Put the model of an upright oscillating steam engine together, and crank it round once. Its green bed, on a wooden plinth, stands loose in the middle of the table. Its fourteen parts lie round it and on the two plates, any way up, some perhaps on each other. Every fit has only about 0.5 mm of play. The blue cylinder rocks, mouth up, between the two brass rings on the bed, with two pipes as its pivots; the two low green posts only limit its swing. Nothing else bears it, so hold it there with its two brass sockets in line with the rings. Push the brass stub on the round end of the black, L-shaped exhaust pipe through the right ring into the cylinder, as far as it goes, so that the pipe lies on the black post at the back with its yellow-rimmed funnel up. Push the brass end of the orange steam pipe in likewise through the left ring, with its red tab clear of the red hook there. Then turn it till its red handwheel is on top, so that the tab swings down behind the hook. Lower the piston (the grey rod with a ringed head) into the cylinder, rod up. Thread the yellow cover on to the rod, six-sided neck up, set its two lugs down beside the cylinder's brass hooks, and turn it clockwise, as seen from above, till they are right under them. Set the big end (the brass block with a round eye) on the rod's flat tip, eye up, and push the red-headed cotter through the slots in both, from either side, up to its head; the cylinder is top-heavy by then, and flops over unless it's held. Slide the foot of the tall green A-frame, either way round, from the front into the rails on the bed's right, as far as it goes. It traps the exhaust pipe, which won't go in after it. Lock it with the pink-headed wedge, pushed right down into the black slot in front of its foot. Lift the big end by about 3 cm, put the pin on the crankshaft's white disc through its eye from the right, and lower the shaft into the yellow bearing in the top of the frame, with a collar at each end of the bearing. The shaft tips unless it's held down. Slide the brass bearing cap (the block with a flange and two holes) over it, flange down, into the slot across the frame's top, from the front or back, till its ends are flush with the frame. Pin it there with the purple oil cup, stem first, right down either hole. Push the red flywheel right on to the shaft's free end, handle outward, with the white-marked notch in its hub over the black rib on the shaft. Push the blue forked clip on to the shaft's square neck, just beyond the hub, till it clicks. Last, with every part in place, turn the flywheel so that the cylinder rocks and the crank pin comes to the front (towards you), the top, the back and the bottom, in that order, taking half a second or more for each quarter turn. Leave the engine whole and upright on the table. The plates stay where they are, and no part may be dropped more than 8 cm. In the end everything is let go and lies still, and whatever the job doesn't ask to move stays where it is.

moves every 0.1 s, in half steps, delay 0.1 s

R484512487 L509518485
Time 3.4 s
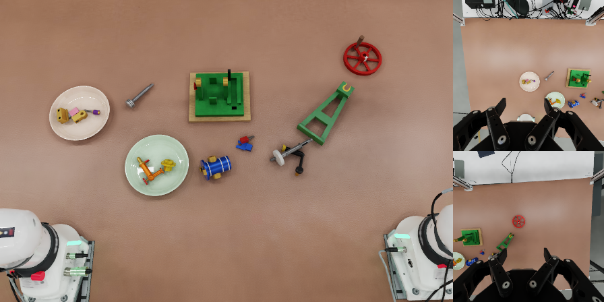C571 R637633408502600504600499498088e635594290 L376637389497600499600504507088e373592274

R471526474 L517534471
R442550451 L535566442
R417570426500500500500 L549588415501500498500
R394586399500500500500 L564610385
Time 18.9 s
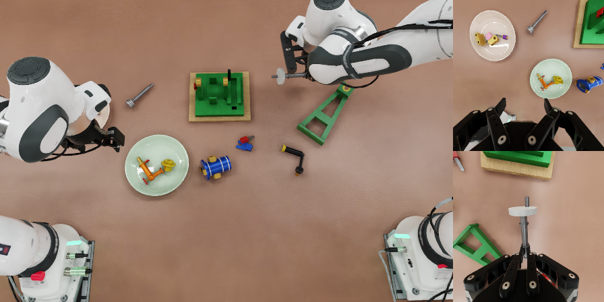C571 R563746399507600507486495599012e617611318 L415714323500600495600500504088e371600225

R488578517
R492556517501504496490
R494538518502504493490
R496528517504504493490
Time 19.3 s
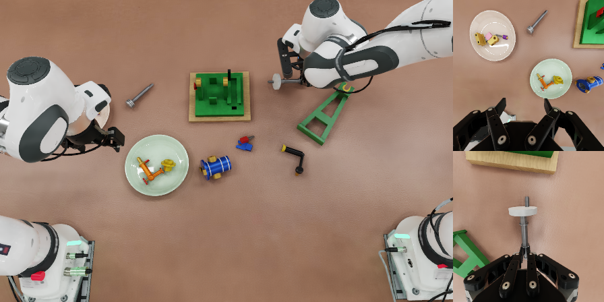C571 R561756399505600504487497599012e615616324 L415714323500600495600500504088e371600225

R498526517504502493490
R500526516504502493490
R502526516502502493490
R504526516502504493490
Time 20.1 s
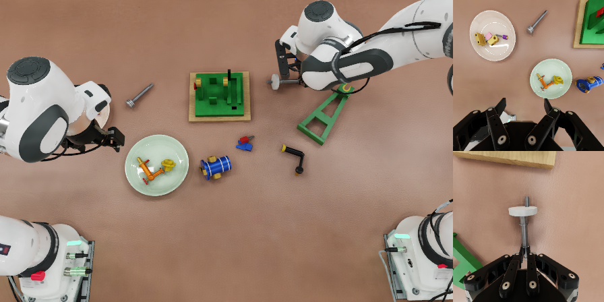C571 R560759401508600506488495599012e613619325 L415714323500600495600500504088e371600225

R503500497
R505500495
R507500494
R505500495
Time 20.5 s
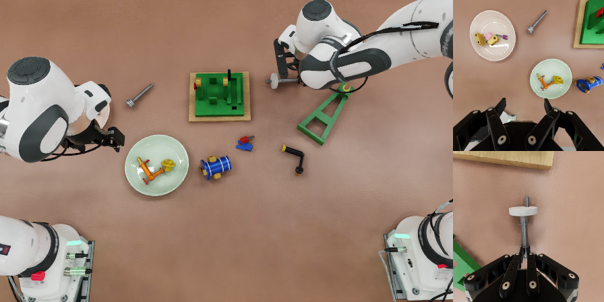C571 R560759402508600506488495599012e613620326 L415714323500600495600500504088e371600225

R505500495
R505500495
R505500495
R503500495
R503500495
R503500495500498500520
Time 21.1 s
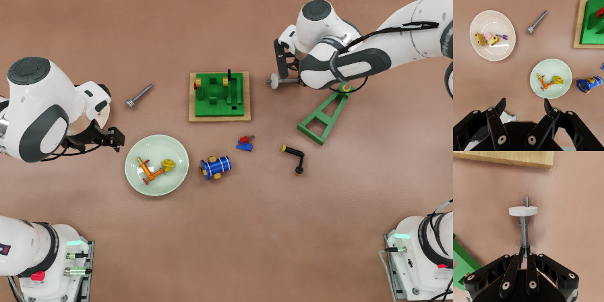C571 R560759402508599505488496599012e613620326 L415714323500600495600500504088e371600225

R503500495500498500520
R503500495500498500520
R500500498500500502510
hold
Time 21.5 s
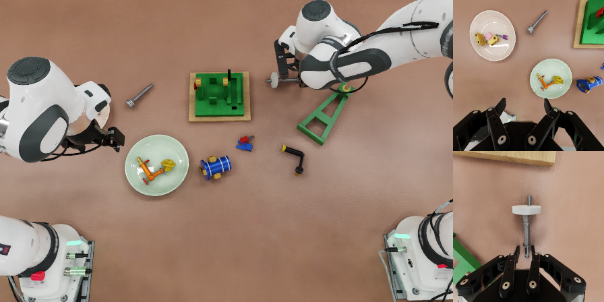C571 R561759401509599505488496599032e613620326 L415714323500600495600500504088e371600225

hold
hold
hold
hold
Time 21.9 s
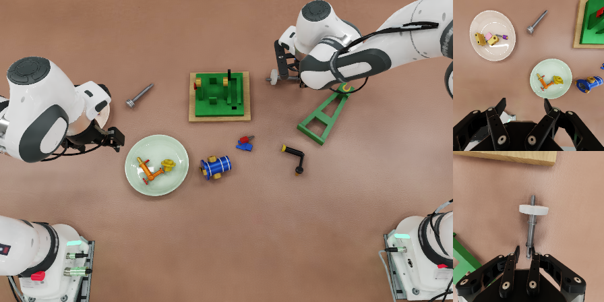C571 R561759401509599505488496599032e613620326 L415714323500600495600500504088e371600225

hold
hold
hold
hold
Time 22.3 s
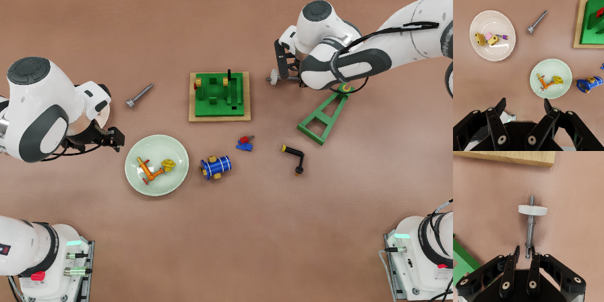C571 R561759402508599505488496599032e613620326 L415714324500600495600500504088e371600225

hold
R500496498
R499476496
R497456497
R497418495
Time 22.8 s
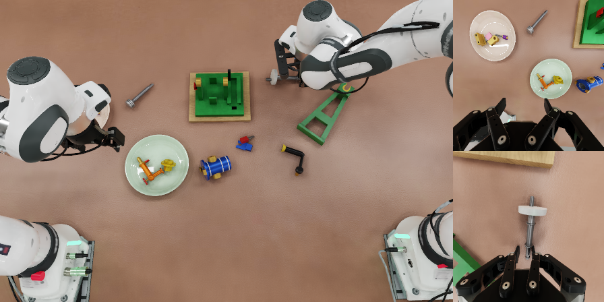C571 R560758402508600506488495599032e613619325 L415714324500600495600500504088e371600225

R499388490
R497382472495528497500
R495390456493554498500
R492416444493578498500
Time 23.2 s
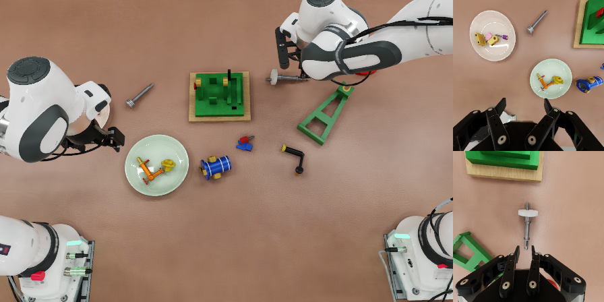C571 R559744402508600506495494600032e615613320 L415714324500600495600500504088e371600225

R488438437495590495500
R486458436495596495500
R485468440495598495500
R486474444496598493500
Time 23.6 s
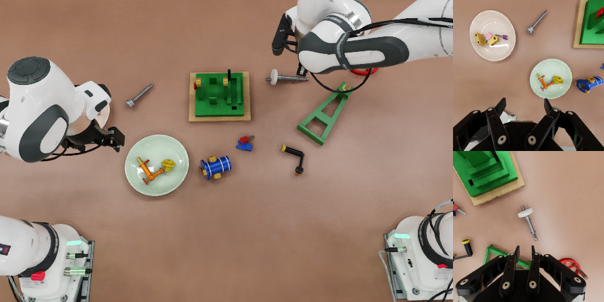C571 R557734394510599501539495592032e615608313 L415714324500600495600500504088e371600225

R488476445496598493500
R486478446498598490500
R486480446498598490500
R486482444497598488500
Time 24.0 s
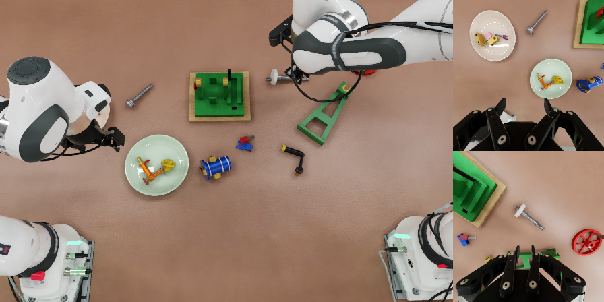C571 R555732387512599495579493561032e613606310 L415714324500600495600500504088e371600225

R486482444497598488500
R486484444497598486500
R486486444499598486500
R485490442498598484500
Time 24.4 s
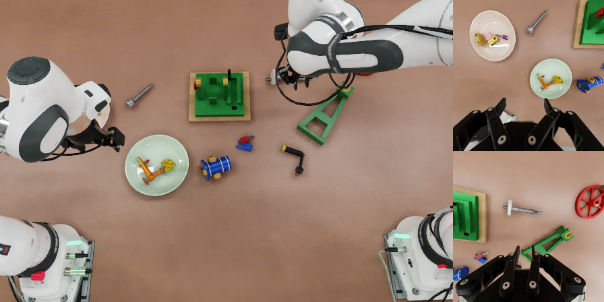C571 R553730379514598488598488515032e612605307 L415714324500600495600500504088e371600225

R485492442498598484500
R485494440498598482500
R485494440498598482500
R485498440497598480500
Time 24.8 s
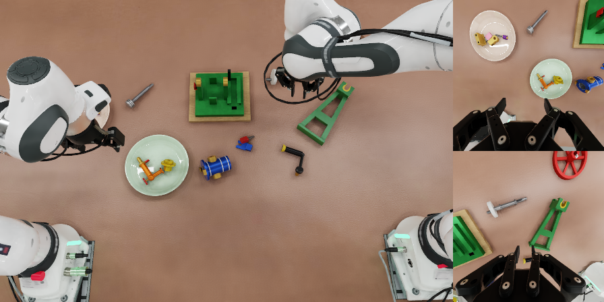C571 R551731372514597482591480465032e610604305 L415714324500600495600500504088e371600225

R485498440497596480500
R484502438498596478500
R484504438498596478500
R485508434496596476500
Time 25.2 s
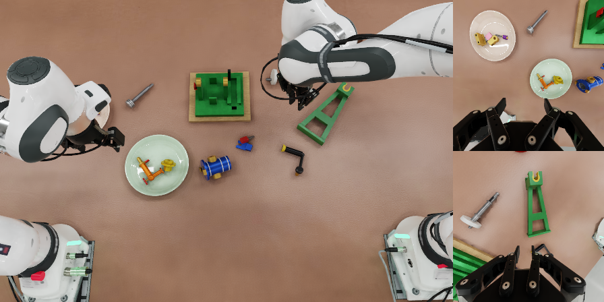C571 R549732364513596475560472425032e609604303 L415714324500600495600500504088e371600225

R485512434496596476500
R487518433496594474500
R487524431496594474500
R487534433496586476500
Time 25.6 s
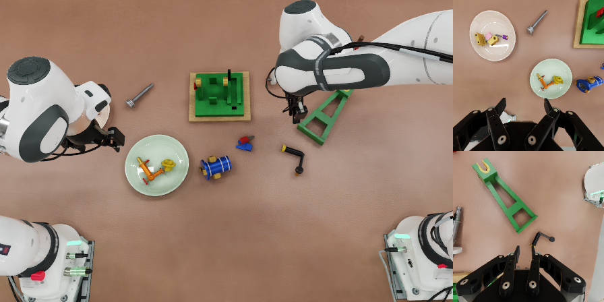C571 R548735354512594468513467407032e608604302 L415714324500600495600500504088e371600225

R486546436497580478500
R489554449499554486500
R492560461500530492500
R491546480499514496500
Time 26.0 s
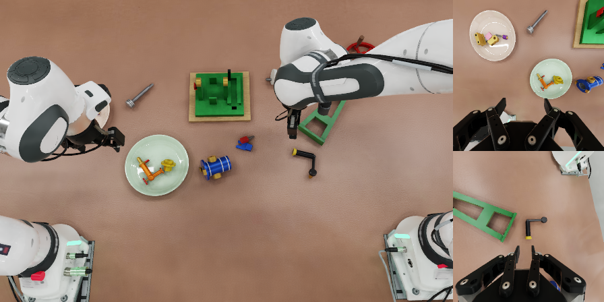C571 R548742345510593463476466409032e606604301 L415714323500600495600500504088e371600225

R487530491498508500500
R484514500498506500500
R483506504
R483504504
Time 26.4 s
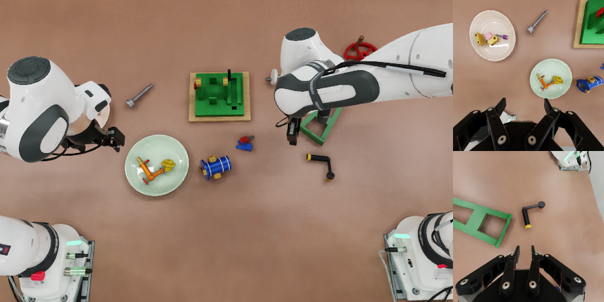C571 R548746342510592463472467410032e605605301 L415714324500600495600500504088e371600225

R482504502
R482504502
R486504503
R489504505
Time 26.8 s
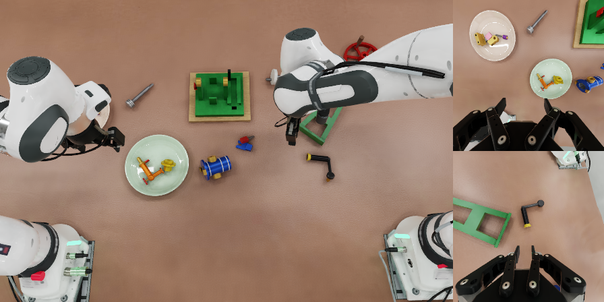C571 R547746342509592463471466410032e605605301 L415714324500600495600500504088e371600225

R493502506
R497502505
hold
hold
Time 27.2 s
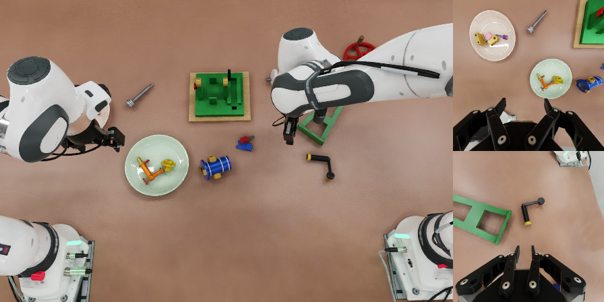C571 R546747343508592463471467410032e604605302 L415714324500600495600500504088e371600225

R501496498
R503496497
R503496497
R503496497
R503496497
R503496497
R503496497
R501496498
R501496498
